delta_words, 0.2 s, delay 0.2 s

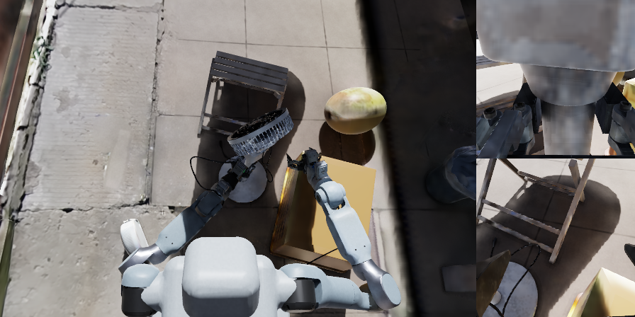R 328 1361 541, -23 57 79, 96 -1 29, 101. L 148 1355 529, 64 3 77, 77 6 -64, 37. Camera 1749, 5 94 35, 100 -5 0

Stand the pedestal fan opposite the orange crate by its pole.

L right 1 up 37 away 1 tipaway 2 tipright 1 close 37
